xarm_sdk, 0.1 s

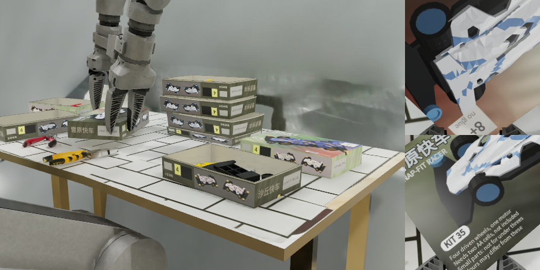R 417 147 57, 3 37 -93, 99 -15 -3, 45. L 524 348 67, 3 21 -98, -98 19 1, 45. Camera -221 -655 267, 74 63 -22, 65 -76 0
right.set_servo_cartesian([417.4, 147.3, 57.5, -178.3, -21.8, 81.0])
right.set_gripper_position(321)
left.set_servo_cartesian([523.6, 348.2, 66.6, 179.7, 12.3, -100.8])
left.set_gripper_position(321)

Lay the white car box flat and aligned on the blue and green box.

right.set_servo_cartesian([429.0, 150.2, 70.3, -180.1, -22.8, 81.7])
right.set_gripper_position(316)
left.set_servo_cartesian([523.3, 342.3, 76.2, 179.8, 11.8, -101.1])
left.set_gripper_position(318)
